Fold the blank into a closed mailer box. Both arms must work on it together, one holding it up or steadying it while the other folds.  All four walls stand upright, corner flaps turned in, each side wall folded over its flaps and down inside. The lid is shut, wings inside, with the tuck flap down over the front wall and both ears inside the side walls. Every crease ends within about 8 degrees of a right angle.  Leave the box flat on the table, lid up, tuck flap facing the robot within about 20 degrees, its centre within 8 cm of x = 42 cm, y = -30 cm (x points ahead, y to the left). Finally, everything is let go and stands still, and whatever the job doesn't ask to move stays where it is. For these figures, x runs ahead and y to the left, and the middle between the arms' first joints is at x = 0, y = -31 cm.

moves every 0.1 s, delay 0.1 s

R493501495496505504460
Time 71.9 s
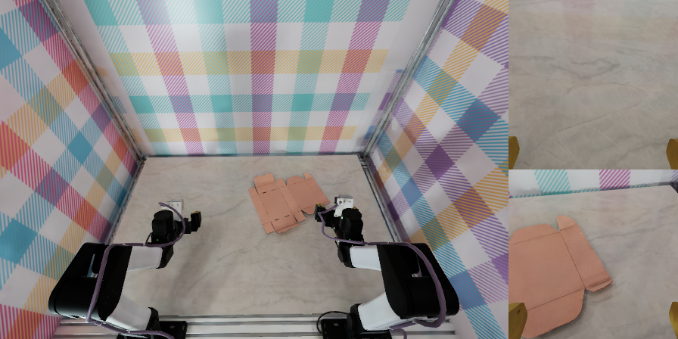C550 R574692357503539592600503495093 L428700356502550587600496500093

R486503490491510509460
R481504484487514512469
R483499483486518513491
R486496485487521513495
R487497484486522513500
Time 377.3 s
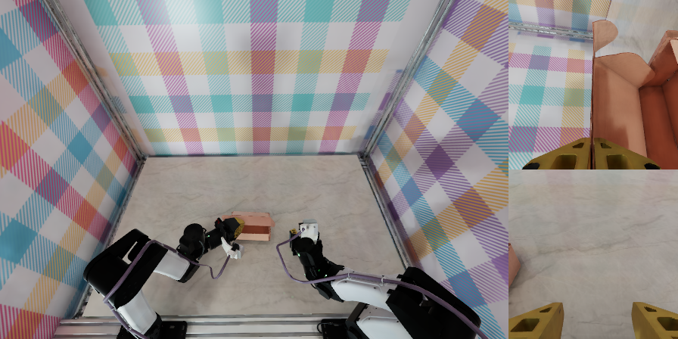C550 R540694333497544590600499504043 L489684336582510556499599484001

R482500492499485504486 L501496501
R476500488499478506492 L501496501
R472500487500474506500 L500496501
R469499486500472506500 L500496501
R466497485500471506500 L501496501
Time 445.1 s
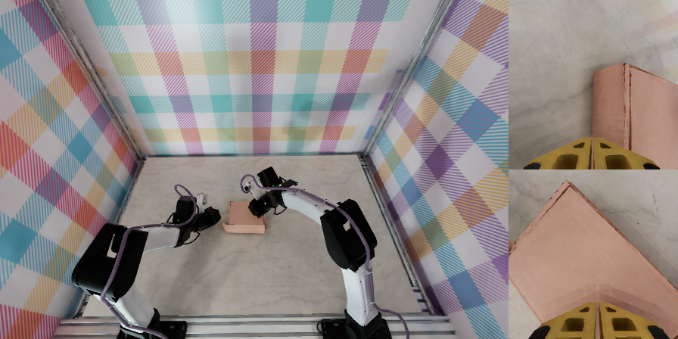C550 R495699358447583518566527570000 L462705356549564559578438502000

R501521496497500498500 L509512499498502497500
R501521496497500498500 L509513497497502497500
R501521496497500498500 L509515496497502498500
R501521496497500498500 L508517494496502498500
R501521496497500498500 L508516494495502498500
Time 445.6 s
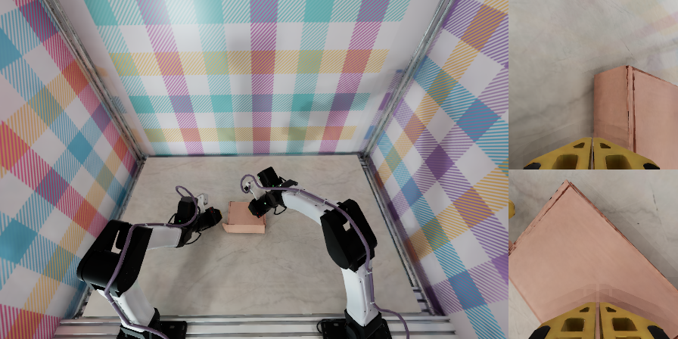C550 R495699358447583518566527570000 L463706357550563560578437501000

R501521496497500499500 L506514494495501498500
R501519497497500499500 L506511495495501498500
R501515498497501499500 L506511495496501498500
R500509500 L506511495496501498500
R499507500 L506511495496502498500
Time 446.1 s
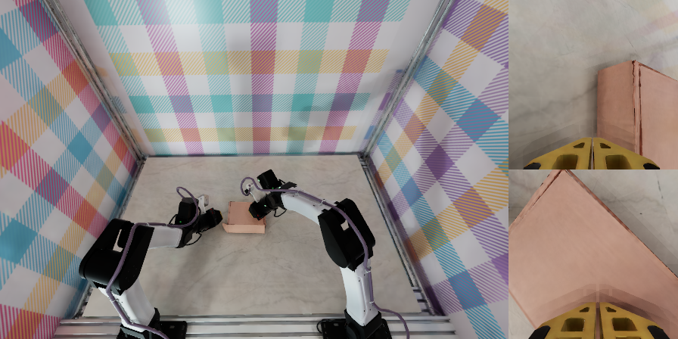C550 R495702357448584516566527570000 L463707357550563559578437502000

R500507500 L506510495496502498500
R500507500 L506510495496502498500
R500507500 L506511495496502498500
R500507500 L506510495496502498500
R500507500 L506510495496502498500
R500507500 L506510495496502498500
R500506499 L506510495496502498500
R500506499 L506510495496502498500
R500506499 L506509495496502498500
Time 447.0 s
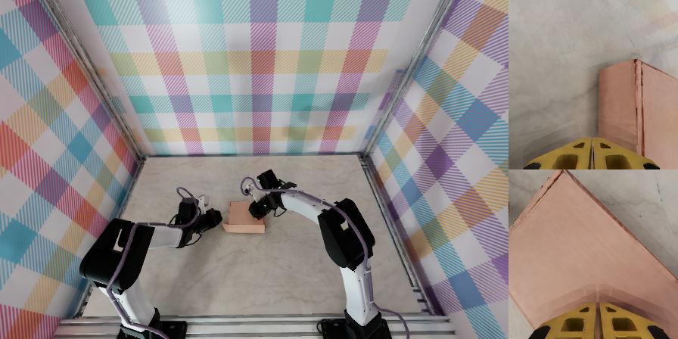C550 R495702357448584517566527570000 L463708357550564559578437502000

R501506498 L506505496497501498500
R501506498 L505501498
R501506498 L504500499
R501506498 L502500500
R501506498 L502500500
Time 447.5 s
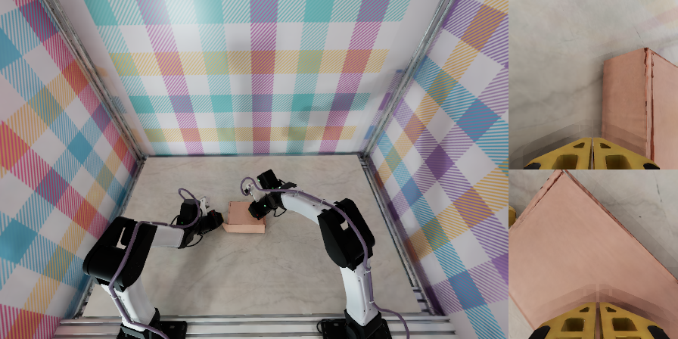C550 R495702358448584517566527570000 L464710356551565557577437504000

R501506498 L502500500
R501506498 L502499500
R501506498 L502499500
R501506498 L502499500
R501506498 L502500500
R501506497
R501506497 L502499500
R501506497 L503499498
R501506497 L504499497
R501506497 L505498495
R501506497 L504498493
R501506497 L503498493
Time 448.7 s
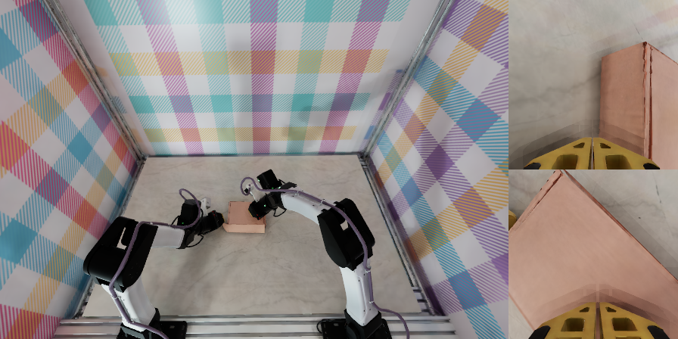C550 R495702358448583517567527569000 L465711355551565556577436504000

R501506497 L501496493
R501506497 L501493495
R501506497 L500491495503500500500
R501506497 L500489496504500500500
R501506497 L500488496504499500500
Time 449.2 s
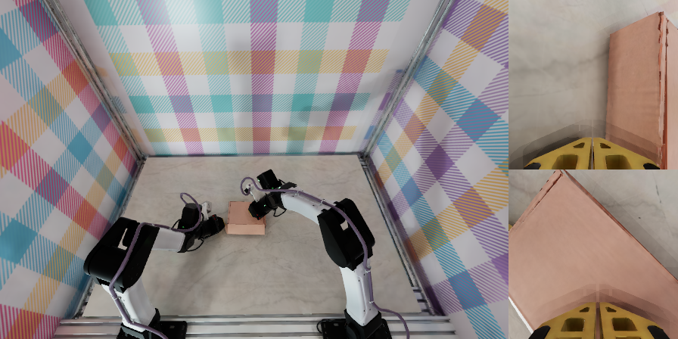C550 R495702358448583517567527569000 L466713351552567554577437505000

R501506497 L500489496504499500500
R501506497 L500489497504499500500
R501506497 L499489498504499500500
R501506497 L499489499504498500500
R501506497 L499489498503498500500
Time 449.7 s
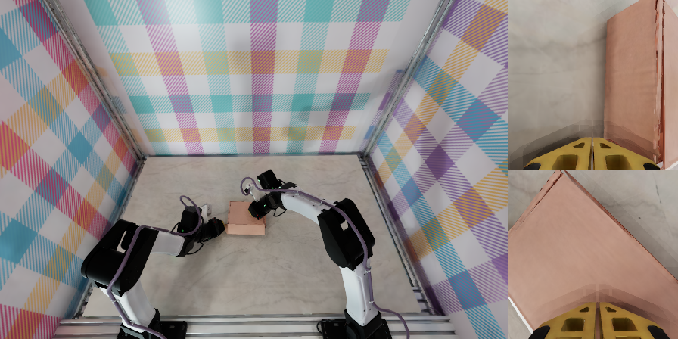C550 R495702358448583517567527569000 L466713348552566554577436504000

R501506497 L499490498503498500500
R501506497 L498490500503498500500
R501506497 L498490502503498501500
R501506497 L498490503503498501500
R501506497 L498490503503498501500
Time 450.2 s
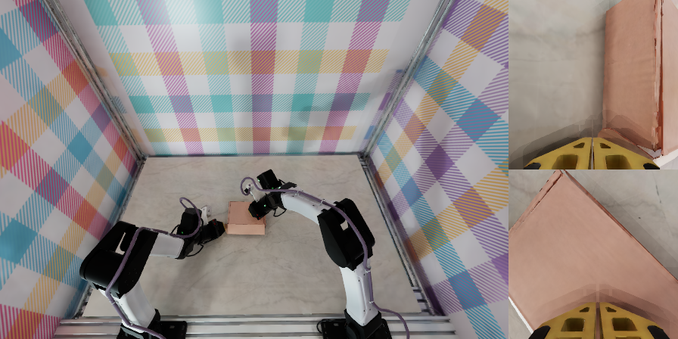C550 R495702358448583517567527569000 L467713346553566553576436504000

R501506497 L498490503503498501500
R501506497 L497490503503498501500
R501506497 L497490503503498501500
R501506497 L497490503503498501500
R501506497 L497490503503498501500
R501506497 L497490503503498501500
R501506497 L498492503503498501500
R501506497 L498496501
R501506497 L498501499
R501506497 L498501499
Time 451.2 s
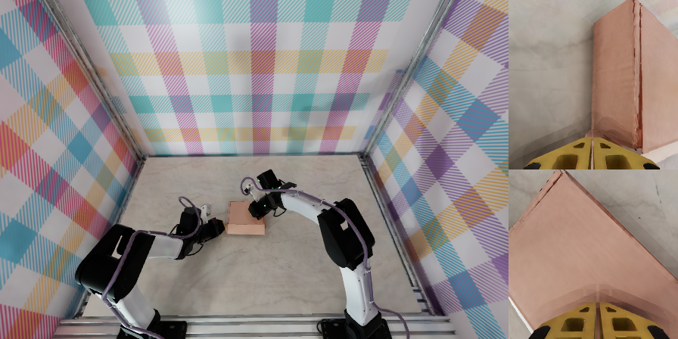C550 R495702358448583517567527569000 L467710347553564556576436502000

R501506497
R501506497
R501506497
R501506497 L495500497499500500500
R501506497 L492500494
R501506497 L485500494499499501500
R501506497 L480500496500498503500
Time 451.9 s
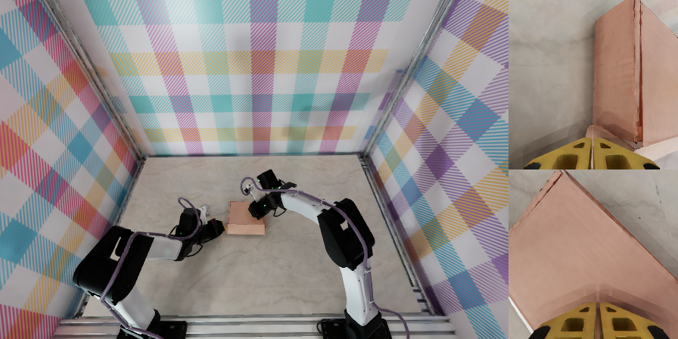C550 R495702358448583517567527569000 L466710346552564556577436502000

R501506497 L480501490503496509500
R501506497 L483501482506495516500
R501506497 L485502475508494522500
R501506497 L487501475510493525500
R501506497 L488502477511492525500
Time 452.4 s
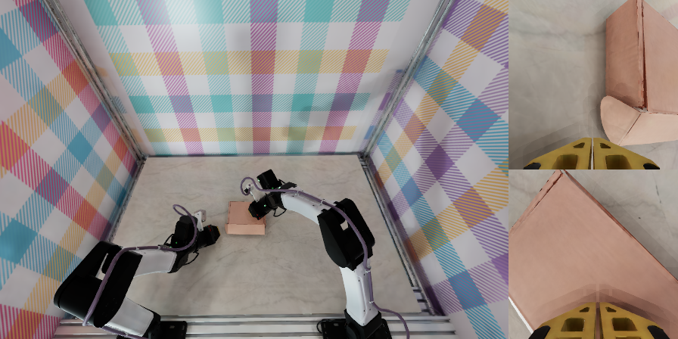C550 R495702358448583517567527569000 L462708341544565562582443502000

R501506497 L490504479511491526500
R501506497 L499505486510491526500
R501506497 L505505494511490525500
R501506497 L509506499511490525500
R501506497 L511508503510489525500
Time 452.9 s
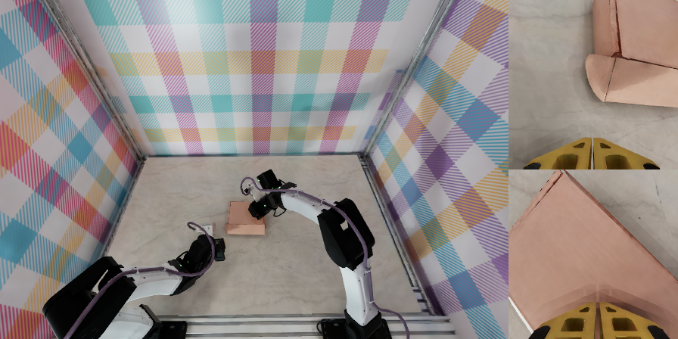C550 R495702358448583517567527569000 L467707330524564573595469496000

R501506497 L516504507512489523500
R501506497 L516502507512490520500
R501506497 L507503507509491516500
R501506497 L501507509507491514500
R501506497 L500509511505492513500
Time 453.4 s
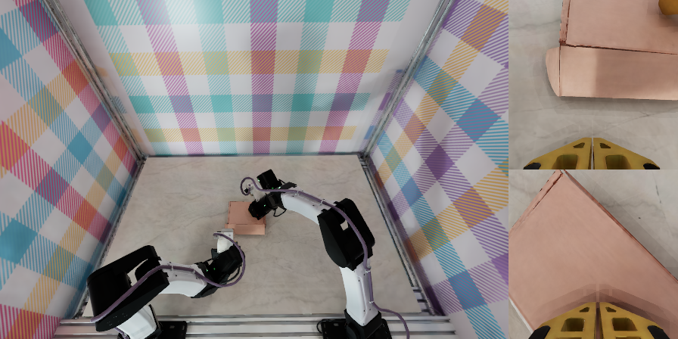C550 R495702358448583517567527569000 L477708329508557582599490497000

R501506497 L503512510504495513500
R501506497 L504511508503496511500
R501506497 L502510507503497510500
R501506497 L502509508501499508500
R501506497 L503509509500500506500
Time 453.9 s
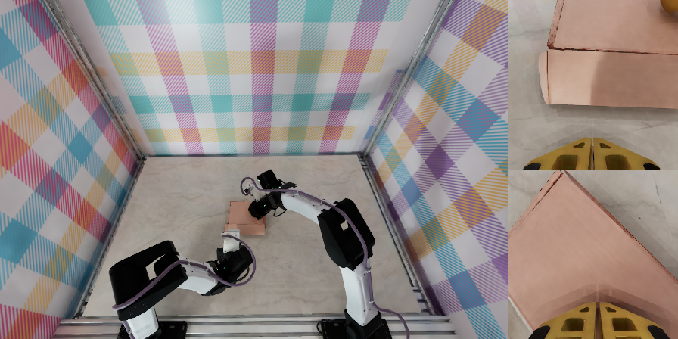C550 R495702358448583517567527569000 L479711332501554584600498500000

R501506497 L502507510500500505500
R501506497 L500507512500499505500
R501506497 L500507510500500504500
R501506497 L500506509500499504500
R501506497 L499506508499499503500
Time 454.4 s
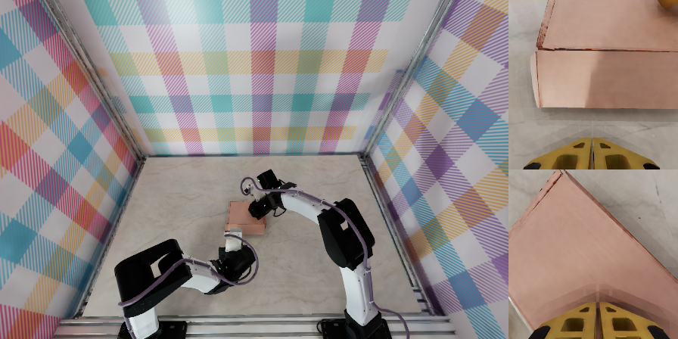C550 R495702358448583517567527569000 L480712332500553585600501499000

R501506497 L499506508499499503500
R501506497 L499506507499499503500
R501506497 L499507507499499503500
R501506497 L499507507499499504500
R501506497 L499507507499499503500
R501506497 L499507507499499504500
R501506497 L498508506499499504500
R501506497 L498507506499499504500
R501506497 L498508506499499504500
R501506497 L498508506499499504500
R501506497 L498508506499499504500
R501506497 L497508506499499504500
R501506497 L498508506499499504500
R501506497 L498506505499499503500
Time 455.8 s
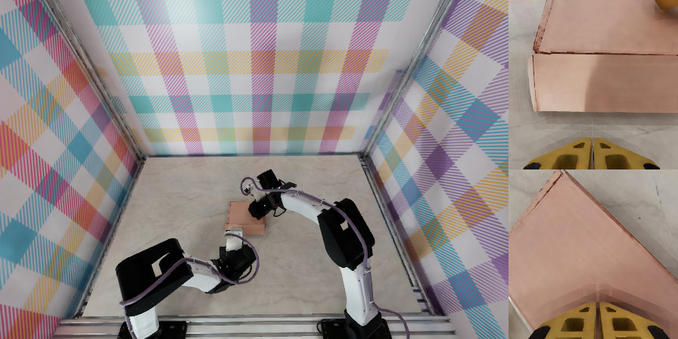C550 R495702358448583517567527569000 L481712333500553585600501499000

R501506497 L498504505
R501506497 L498504505
R501506497 L498504505
R501506497 L498504505
R501506497 L498504505
R501506497 L498504504
R501506497 L499504504
R501506497 L499504504
R501506497 L500501508504499500500
R501506497 L502497511508498499500
R501506497 L501498512510498499500
R501506497 L498499510510498500500
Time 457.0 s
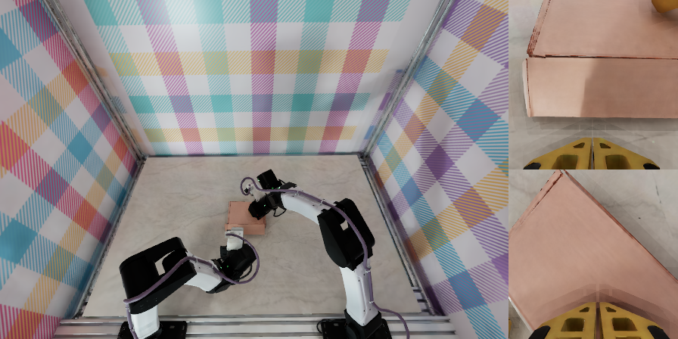C550 R495702358448583517567527569000 L482712334501551586600500499000

R501506497 L495502508509498502500
R501506497 L492505505508498503500
R501506497 L491508504505498505500
R501506497 L491508504502499505500
R501506497 L492506506501498505500
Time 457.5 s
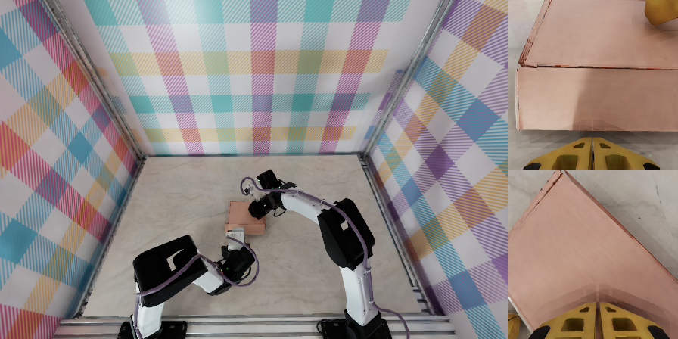C550 R495702358448583517567527569000 L483712336502544590600499498000

R501506497 L491505507501498504500
R501506497 L492506508500498504500
R501506497 L493505509500498503500
R501506497 L495505509500498503500
R501506497 L496505509
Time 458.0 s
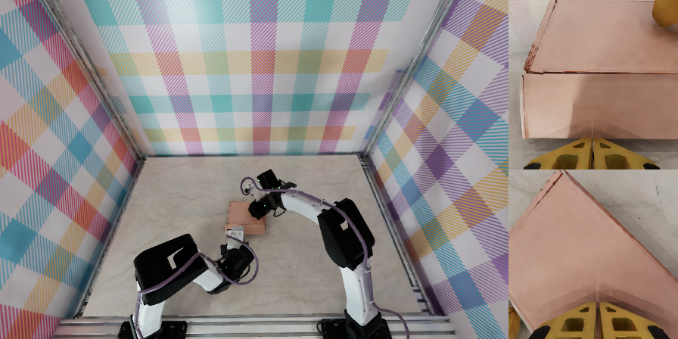C550 R495702358448583517567527569000 L481712338500544590600502499000

R501506497 L498504508
R501506497 L498504507
R501506497 L499504506
R501506497 L499504505
R501506497 L499504505
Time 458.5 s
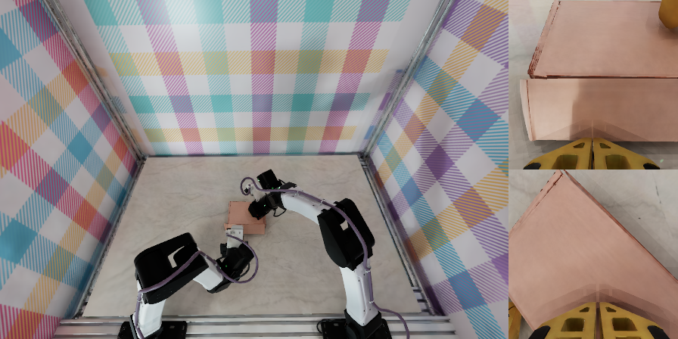C550 R495702358448583517567527569000 L480713339499544590600503500000

R501506497 L499504505
R501506497 L499504505
R501506497 L499504505
R501506497 L499504505
R501506497 L499503504
R501506497 L500502503
R501506497 L500502501
R501506497
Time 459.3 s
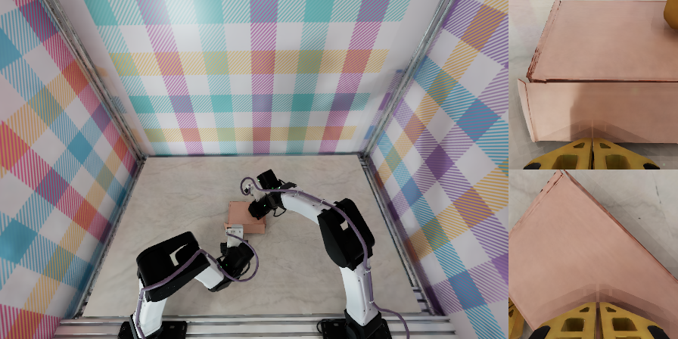C550 R495702358448583517567527569000 L480713340498543590600503500000

R501506497
R501506497
R501506497
R501506497
R501506497
R501506497
R501506497
R501506497
R501506497
R501506497
R501506497
R501506497
R501506497
R501506497
R501506497 L497499494
R501506497 L495497488499499502500
R501506497 L496496482497501502500
R502506497 L497496476496503502500
R501506497 L489487475491507498500
R501506497 L483478478488511493500
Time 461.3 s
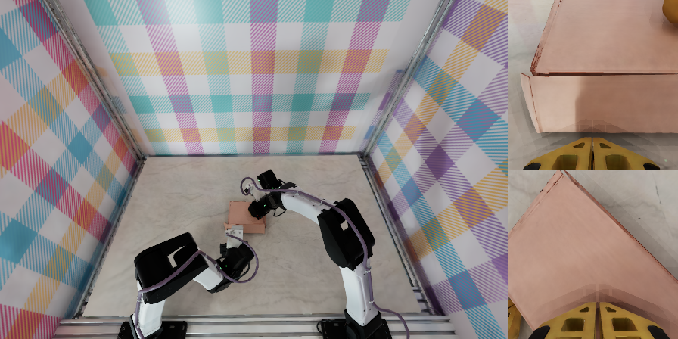C550 R495702358448583517567527569000 L480713338499545589600505499000

R501506497 L479470483485513488500
R501506497 L478469488484514485500
R501506497 L479478493483517487500
R501506497 L479489494481520488500
R501506497 L482496497480522488500
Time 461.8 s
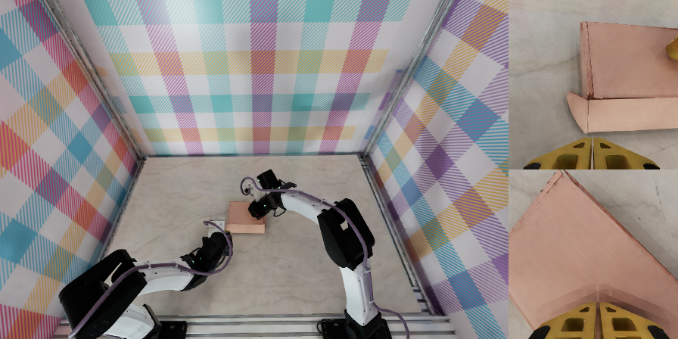C550 R495702358448583517567527569000 L471701336514554583599489490000

R501506497 L487498498479524487500
R501506497 L501496504480525485500
R501506497 L512490513483526482500
R501506497 L519490521485524482500
R501506497 L517497522484522484500
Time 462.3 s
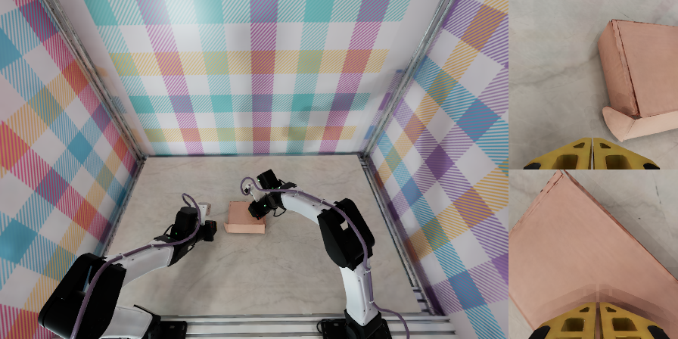C550 R495702358448583517567527569000 L459700345536569562593469480000

R501506497 L516497524488519487500
R501506497 L515495527493516488500
R501506497 L513494519496513491500
R501506497 L516502512500509494500
R501506497 L518507506502506496500
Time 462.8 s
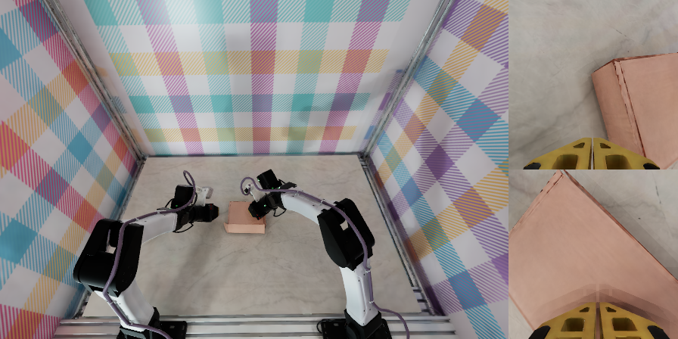C550 R495702358448583518567527569000 L461703359552571547585456472000

R502506497 L518508505504504497500
R501506497 L517505505505503497500
R501506497 L518501503506503497500
R501506497 L516500501505503497500
R501506497 L513502498503502497500
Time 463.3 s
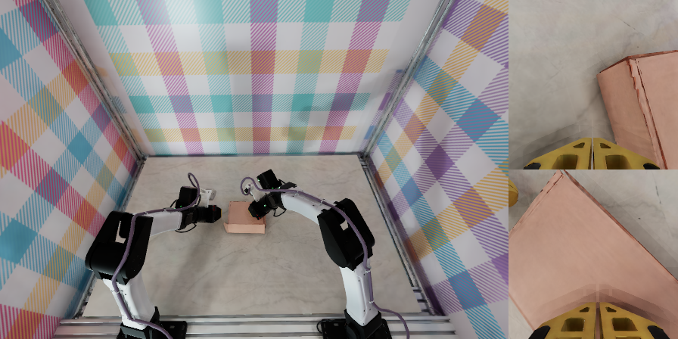C550 R495702358448583518567527569000 L463709361554571546584455470000

R501506497 L511504496502502497500
R501506497 L511505494501501498500
R501506497 L512505494
R501506497 L512504494
R501506497 L510503495500501498500
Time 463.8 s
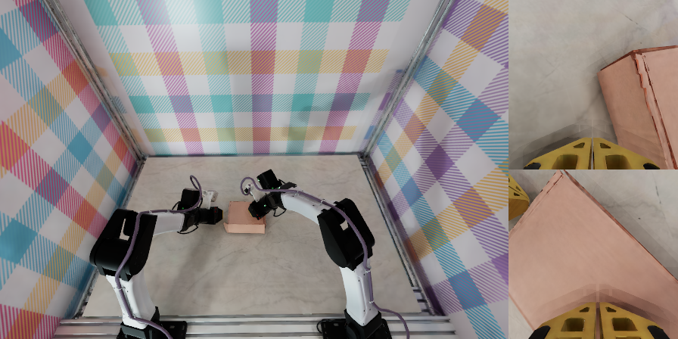C550 R495702358448583518567527569000 L464711360554571545584455470000

R501506497 L508501495
R501506497 L508499495
R501506497 L508498496
R501506497 L508497496
R501506497 L508497496
R501506497 L508497496
R501506497 L508497496
R502506497 L508497496
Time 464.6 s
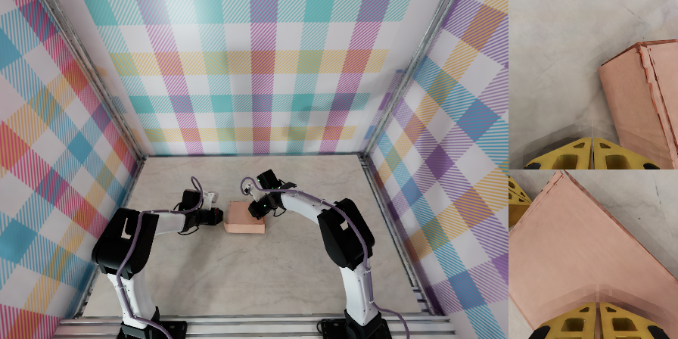C550 R495702358448583518567527569000 L465713360554571545584455470000

R501506497 L507497496
R501506497 L505496499
R501506497 L502495501
R501506497 L501495502
R502506497 L501495501
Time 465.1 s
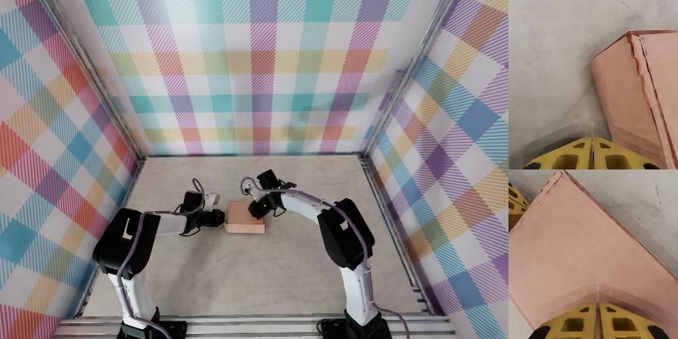C550 R495702358448583518567527569000 L466713358555571544583454470000

R501506497 L501495501
R501506497 L501496501
R502506497 L501496501
R501506497 L501496501
R501506497 L501496501
R502506497 L501496501
R501506497 L501496500
R501506497 L501496500
R501506497 L501496500
R501506497 L501496500
R502506497 L501496500
R502506497 L501496500
R501506497 L501496500
R501506497 L502496499
R501506497 L503495497
R502506497 L503496493
R501506497 L503497490500500500500
R501506497 L502498489495501500500
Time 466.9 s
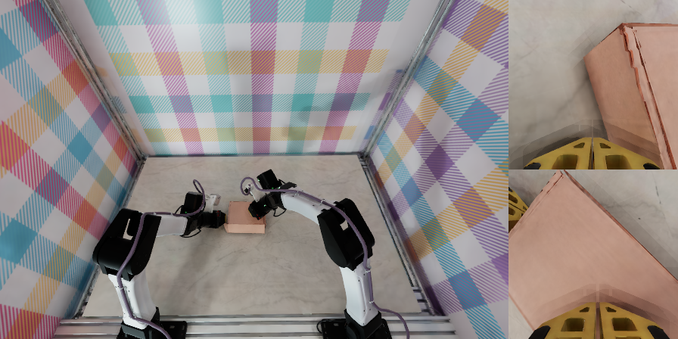C550 R495702358448583518567527569000 L467714357556570544583453469000

R502506497 L501499489491501500500
R501506497 L499498490489500499500
R501506497 L499498489487500499500
R502506497 L500498488486501498500
R501506497 L499497488485501498500
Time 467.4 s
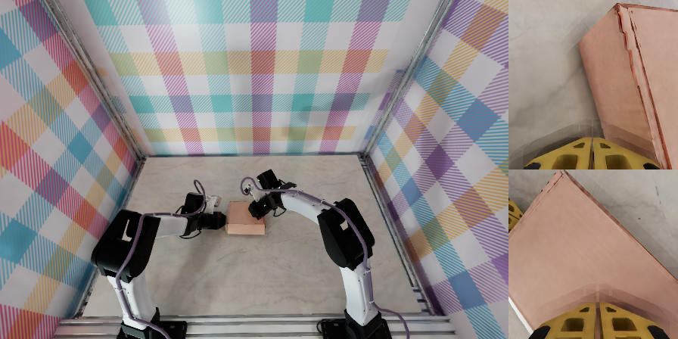C550 R495702358448583518567527569000 L468714355556572541583452471000

R501506497 L499497487485501498500
R501506497 L500497487485501498500
R502506497 L500496488486501497500
R501506497 L500496489486501497500
R501506497 L500496490485501497500
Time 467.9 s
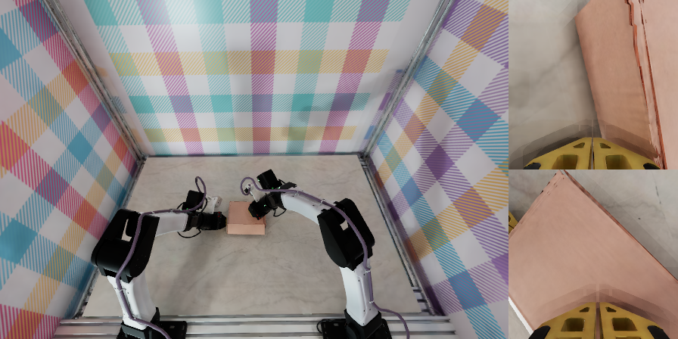C550 R495702358448583518567527569000 L468714352556576531583449477000

R502506497 L499496491485501497500
R502506497 L498498491484501496500
R501506497 L496501489483500496500
R501506497 L495504487482500497500
R501506497 L496506486481500497500
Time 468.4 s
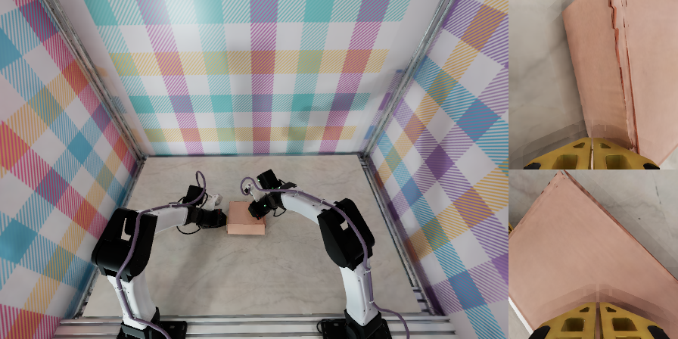C550 R495702358448583518567527569000 L469711351559578522581444481000

R501506497 L496506486481500497500
R502506497 L496505487481500497500
R502506497 L495504486481499498500
R501506497 L496503485481499498500
R501506497 L496503485482499498500
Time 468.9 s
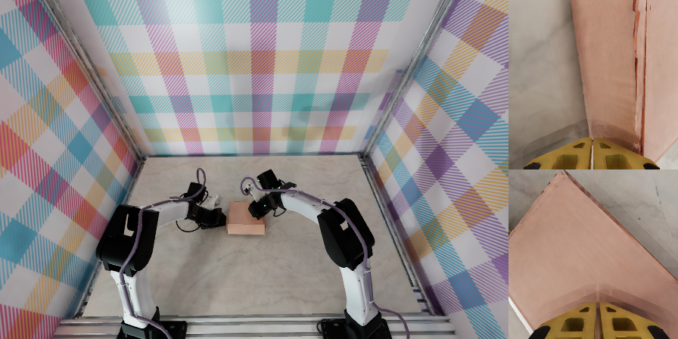C550 R495702358447583518567527569000 L469711349559579512580442488000

R501506497 L496503486483499498500
R502506497 L496503489486499498500
R501506497 L496503493489499498500
R501506497 L496503494491499498500
R502506497 L496502495492498498500
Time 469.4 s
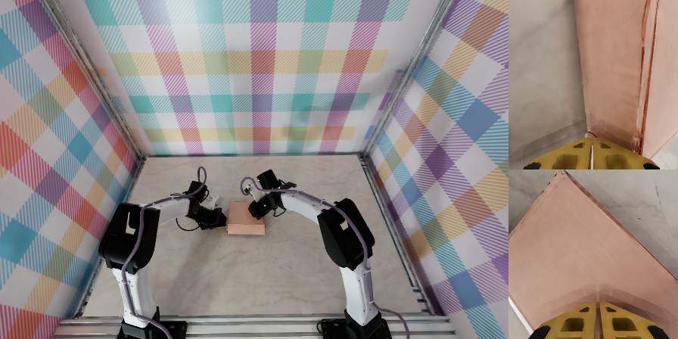C550 R495702358447583518567527569000 L469711348559580506580441492000

R502506497 L496502495492498498500
R501506497 L496503494492498498500
R501506497 L496502495492499498500
R502506497 L496502494492499498500
R502506497 L496502495492499498500
R501506497 L496502495492499498500
R501506497 L496502495492499498500
R501506497 L496503494492499498500
R502506497 L496502495492499498500
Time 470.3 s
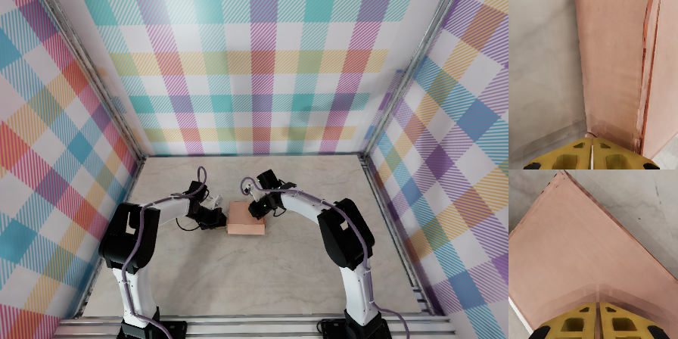C550 R495702358447583518567527569000 L469711348559580506580441493000

R502506497 L496502494493499498500
R501506497 L497502494493499499500
R501506497 L498502494494500499500
R502506497 L498502494494500499500
R502506497 L498502494494500499500
R501506497 L498502495494500499500
R502506497 L498502495494500499500
R501506497 L498502495494500499500
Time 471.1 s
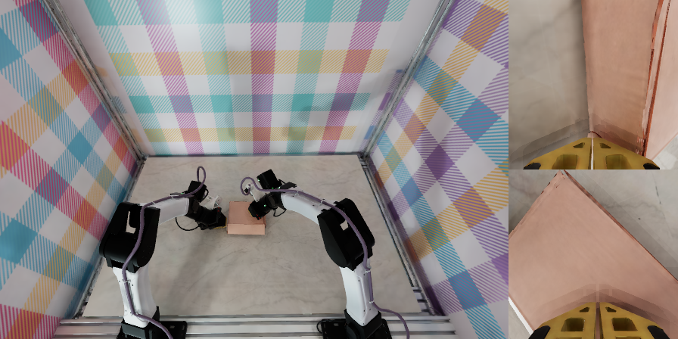C550 R495702358447583518567527569000 L469712348560580505580440495000

R501506497 L498502494494500499500
R502506497 L497502494494500499500
R502506497 L498502494494500499500
R501506497 L498502494494500499500
R501506497 L498502494495500499500
R501506497 L498502495495500499500
R502506497 L488497492494499499500
R502506497 L478491489493499500500
R501506497 L478488488499504503500
R501506497 L484485488507510506500
R501506497 L492481488514516509500
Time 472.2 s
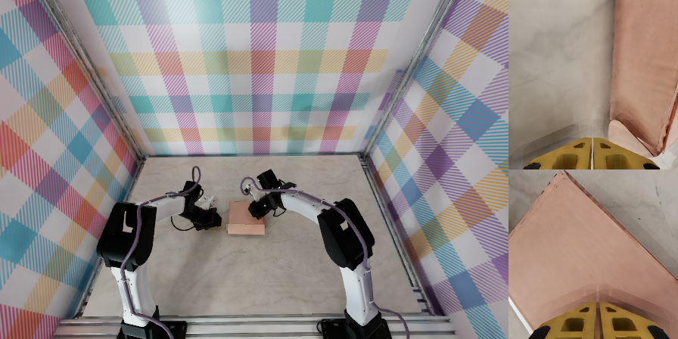C550 R495702358447583518567527569000 L464712347559581504581441498000

R502506497 L493481488517518511500
R501506497 L493485484516518513500
R502506497 L494490481515519514500
R502506497 L493492481515519514500
R502506497 L492490483516518514500
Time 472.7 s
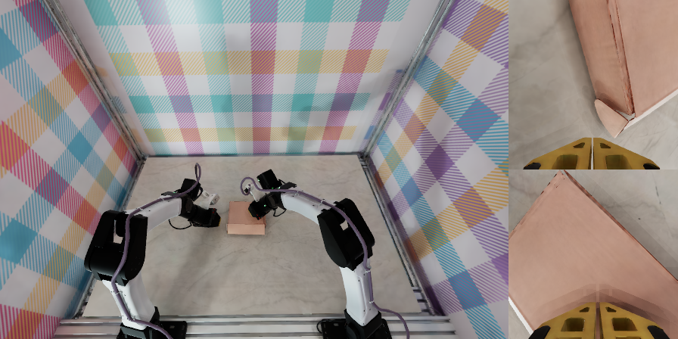C550 R495702358447583518567527569000 L463705346553584512583452470000

R502506497 L491489485517518514500
R502506497 L492489485517518514500
R501506497 L494489488518518514500
R501506497 L494489490519518514500
R502506497 L498489493521518514500
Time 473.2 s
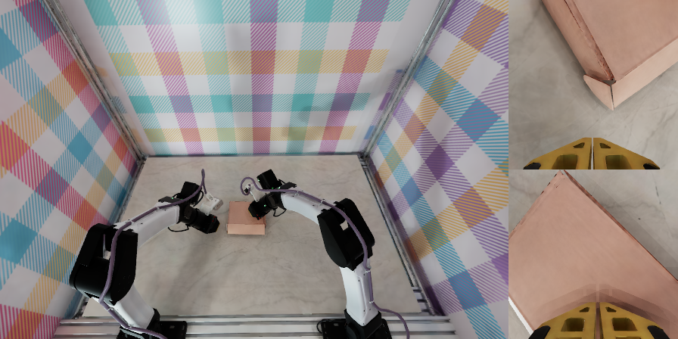C550 R495702358447583518567527569000 L462701340545588518579471446000

R502506497 L500489495522518514500
R502506497 L504492498523518514500
R502506497 L506494501523517513500
R502506497 L507496503523517513540
R501506497 L507496505523516513540
